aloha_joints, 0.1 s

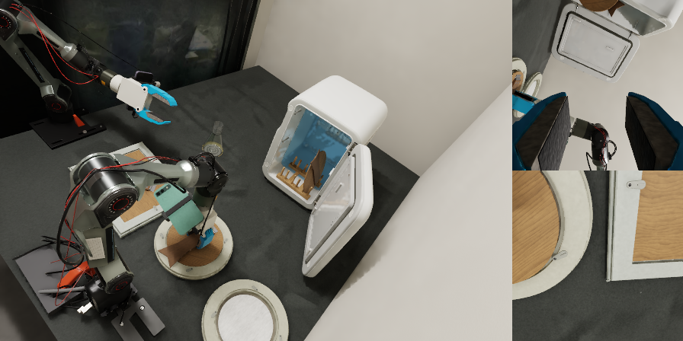R joints -5 85 -52 2 66 -45, 249 -300 39, 8 5 -100, -21 98 3, 38. L joints 52 65 -20 51 -54 -15, 277 60 228, 54 -84 -1, 36 23 91, 49. Camera -44 -707 863, 52 50 -69, 83 -50 27
[0.916, 1.130, -0.348, 0.888, -0.935, -0.261, 0.31, -0.094, 1.492, -0.911, 0.029, 1.145, -0.789, 0.24]

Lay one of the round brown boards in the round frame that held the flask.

[0.916, 1.130, -0.348, 0.888, -0.935, -0.261, 0.32, -0.087, 1.505, -0.907, 0.015, 1.143, -0.775, 0.13]
